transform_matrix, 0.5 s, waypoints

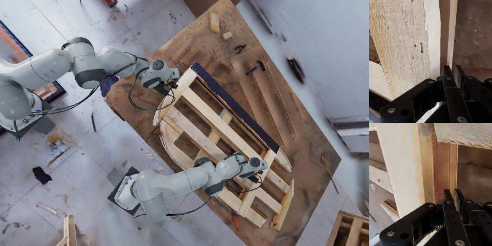R 612 -1080 85, 21 -66 -72, 7 74 -67, 8. L 653 -152 82, 31 -48 -82, 5 87 -50, 9. Camera -12 8 1405, 36 -26 -90, 55 -72 43
right matrix: -0.974 0.071 0.214 0.612 -0.092 0.743 -0.663 -1.080 -0.206 -0.666 -0.717 0.085; gripper: 0.008
left matrix: -0.951 0.046 0.307 0.653 -0.115 0.867 -0.485 -0.152 -0.289 -0.496 -0.819 0.082; gripper: 0.009

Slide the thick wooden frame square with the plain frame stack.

right matrix: -0.970 0.085 0.226 0.612 -0.096 0.721 -0.686 -1.096 -0.221 -0.688 -0.692 0.091
left matrix: -0.949 0.049 0.312 0.653 -0.118 0.862 -0.492 -0.170 -0.293 -0.504 -0.812 0.092
